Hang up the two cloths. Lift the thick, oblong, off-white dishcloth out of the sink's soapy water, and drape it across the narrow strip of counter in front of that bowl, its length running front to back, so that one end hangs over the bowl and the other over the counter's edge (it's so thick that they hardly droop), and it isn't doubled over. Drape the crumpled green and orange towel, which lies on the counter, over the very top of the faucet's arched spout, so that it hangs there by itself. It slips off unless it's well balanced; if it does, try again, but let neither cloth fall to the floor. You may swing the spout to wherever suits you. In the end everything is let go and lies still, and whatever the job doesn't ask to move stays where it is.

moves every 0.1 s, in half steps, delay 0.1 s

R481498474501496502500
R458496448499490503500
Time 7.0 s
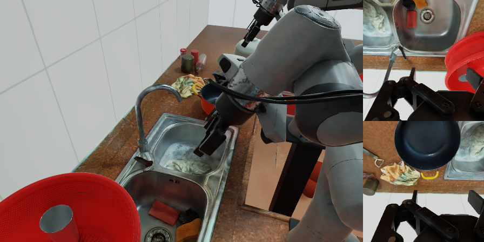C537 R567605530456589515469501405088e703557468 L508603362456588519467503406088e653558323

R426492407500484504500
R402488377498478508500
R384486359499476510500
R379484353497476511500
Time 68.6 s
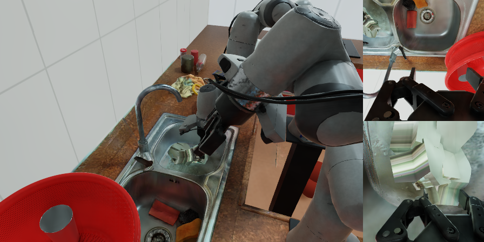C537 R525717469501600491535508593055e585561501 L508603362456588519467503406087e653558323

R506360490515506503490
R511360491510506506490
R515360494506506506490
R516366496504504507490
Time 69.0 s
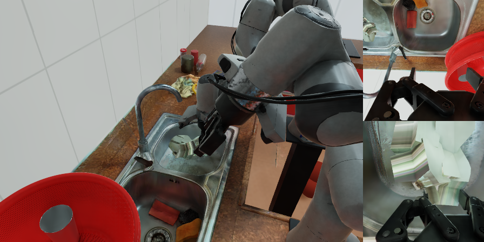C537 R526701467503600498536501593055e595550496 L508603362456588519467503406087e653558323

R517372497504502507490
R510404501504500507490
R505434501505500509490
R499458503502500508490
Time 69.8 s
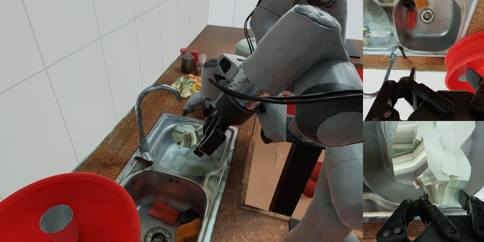C537 R529686467503600499537499593055e609541493 L508603362456588519467503406087e653558323

R491480496501500506490
R495488499
R497496499
hold
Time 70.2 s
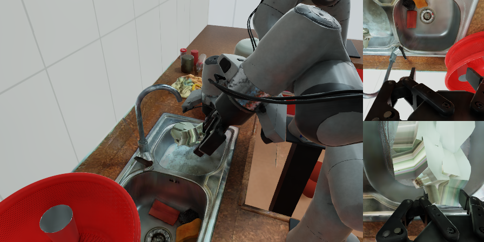C537 R528683466501600500537500593055e611539492 L508603362456588519467503406087e653558323

R499506498
R499506498
R496504498
R496504498
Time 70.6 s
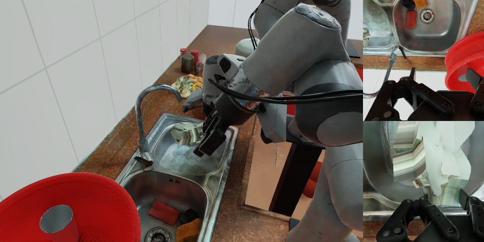C537 R528683466500600500537500593055e611539492 L508603362456588519467503406087e653558323

R496504498
R497504499
R497504499
R497504499
R497504499
R497504499
R497502499
R497500499
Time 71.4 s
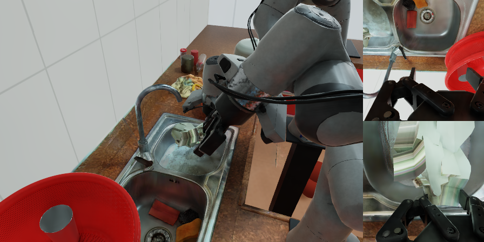C537 R529683466500600500537500593055e611539492 L508603362456588518467503406087e653558323

R495500499
R495498499
hold
hold
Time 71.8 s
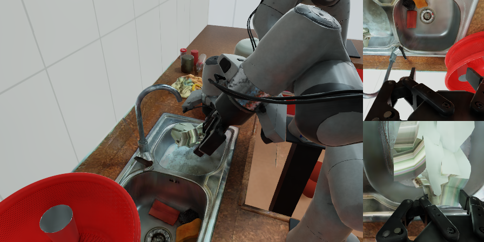C537 R528683466500600500537500593055e611539492 L508603362456588518467503406087e653558323

hold
hold
hold
hold
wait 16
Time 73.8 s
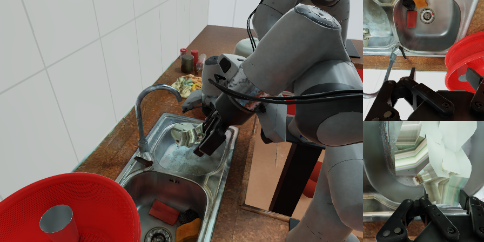C537 R528683466501600500537500593054e611540492 L508603362456588518467503406087e653558323

hold
hold
hold
R501500502500500500460
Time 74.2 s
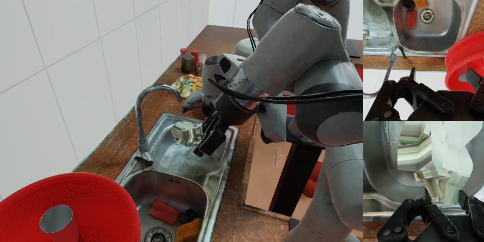C537 R528683466500600500537500593049e611540492 L508603362456588518467503406087e653558323

R503500501500500500460
R505502501500500500461
R505502501500500500469
R505502501500500500474
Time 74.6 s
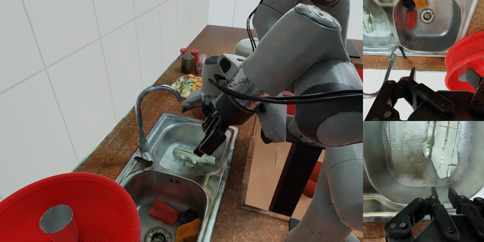C537 R527683466500600500538500593021e611540492 L508603362456588518467503406087e653558323

R505502501500500500484
R505502501500500500494
R505502501
R504502502
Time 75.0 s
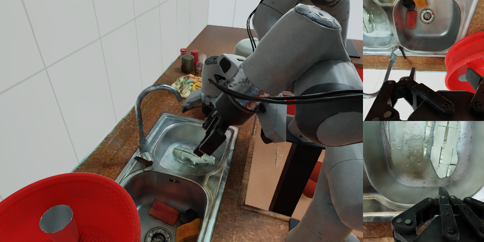C537 R528683466500600500538500593000e611540492 L508603362456588518467503406087e653558323

hold
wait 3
R518484495
R535470489
R552460482
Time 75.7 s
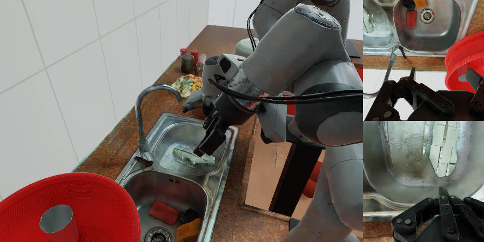C537 R529683466501600500538500593000e612539491 L508603362456588518467503406087e653558323

R565452477
R573452479
R577454481501494502500
R586460481503494501500
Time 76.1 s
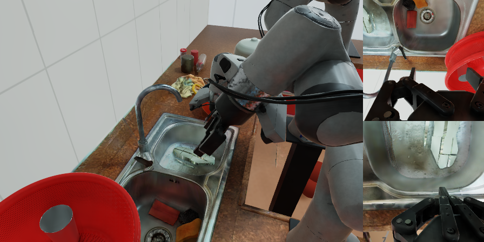C537 R536678462500600499539501592000e621535487 L508603362456588518467503406087e653558323

R590466476502494499500
R596474470
R597480465
R597484460
